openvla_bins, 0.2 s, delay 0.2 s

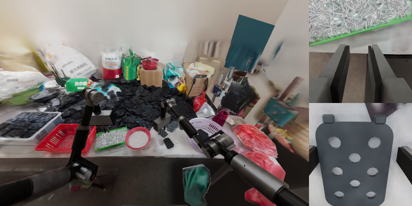R 62 242 845, 0 79 61, 75 -40 53, 60. L -315 185 647, 1 80 60, 100 -3 2, 14. Base. Camera 716, 0 -80 -61

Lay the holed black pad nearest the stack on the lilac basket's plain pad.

128 128 127 128 129 129 154 128 128 128 128 128 128 43 128 128 128
